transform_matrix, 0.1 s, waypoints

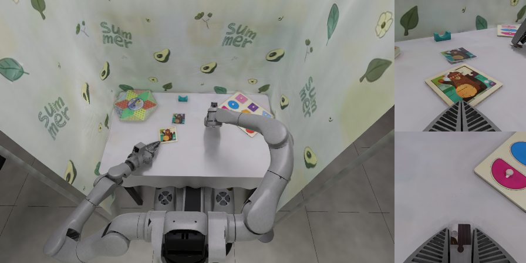R 666 -113 23, 51 -2 -86, -3 -100 0, 32. L 518 203 19, 78 -46 -42, -51 -86 0, 0. Camera -153 -44 1177, 55 2 -84, 2 -100 -1
right matrix: 0.862 -0.033 0.505 0.666 -0.027 -0.999 -0.021 -0.113 0.506 0.004 -0.863 0.023; gripper: 0.032
left matrix: 0.360 -0.505 0.785 0.518 -0.210 -0.863 -0.459 0.203 0.909 0.000 -0.416 0.019; gripper: 0.000

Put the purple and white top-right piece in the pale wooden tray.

right matrix: 0.866 -0.027 0.499 0.665 -0.019 -1.000 -0.020 -0.112 0.499 0.007 -0.866 0.020; gripper: 0.033
left matrix: 0.362 -0.504 0.784 0.518 -0.209 -0.864 -0.458 0.203 0.909 0.002 -0.418 0.019
